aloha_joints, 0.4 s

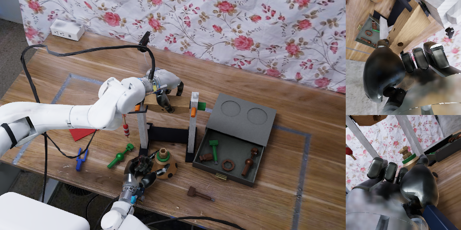R joints -34 -22 -84 -92 -159 21 68, 492 -32 66, 74 -66 16, -68 -71 18, 59, tips -4 -138 242, -5 -213 242, 9 -149 145, 31 -152 138, 49 -153 126. L joints -8 30 71 -119 45 59 -61, 580 -42 299, 3 -20 -98, 100 7 1, 41, tips -35 147 228, -35 200 226, -17 159 128, 3 162 122, 21 171 111. Camera -113 -283 1311, 53 19 -83, 33 -94 0
[-0.138, 0.524, 1.231, -2.071, 0.788, 1.028, -1.067, 0.43, -0.035, 0.147, 0.228, -0.035, 0.200, 0.226, -0.017, 0.159, 0.128, 0.003, 0.162, 0.122, 0.021, 0.171, 0.111, -0.597, -0.378, -1.468, -1.606, -2.769, 0.375, 1.194, 0.62, -0.004, -0.138, 0.242, -0.005, -0.213, 0.242, 0.009, -0.149, 0.145, 0.031, -0.152, 0.138, 0.049, -0.153, 0.126]

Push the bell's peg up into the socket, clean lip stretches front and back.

[-0.138, 0.524, 1.231, -2.071, 0.788, 1.028, -1.067, 0.28, -0.035, 0.146, 0.228, -0.035, 0.199, 0.226, -0.017, 0.159, 0.128, 0.003, 0.162, 0.122, 0.021, 0.171, 0.111, -0.511, -0.551, -1.462, -1.877, -2.742, 0.471, 1.090, 0.48, -0.004, -0.137, 0.242, -0.005, -0.212, 0.242, 0.009, -0.149, 0.145, 0.031, -0.152, 0.138, 0.049, -0.153, 0.126]
